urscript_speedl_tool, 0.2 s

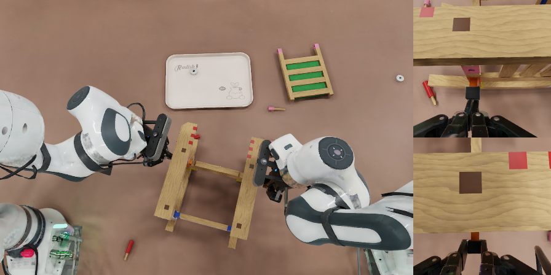R 161 943 210, -21 98 6, 24 0 97, 19. L -138 941 290, 46 88 -13, -27 0 -96, 0. Camera 1034, -2 94 35, 100 2 0

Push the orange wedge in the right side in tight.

speedl(in_tool([0.006, 0.002, 0.001, 0.00, 0.00, 0.00]), a=5) # right
rq_move(255) # right
speedl(in_tool([0.000, 0.000, 0.000, 0.00, 0.00, 0.00]), a=5) # left
rq_move(255) # left
